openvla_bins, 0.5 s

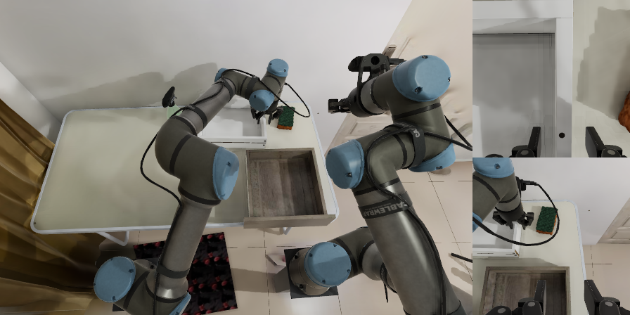R 293 -135 743, -4 -3 100, 100 -3 4, 39. L 124 -164 1199, -7 48 88, 100 1 7, 45. Camera 1028, -1 -48 -88

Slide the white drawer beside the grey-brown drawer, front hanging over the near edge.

128 128 128 128 128 128 113 128 127 128 128 128 128 16
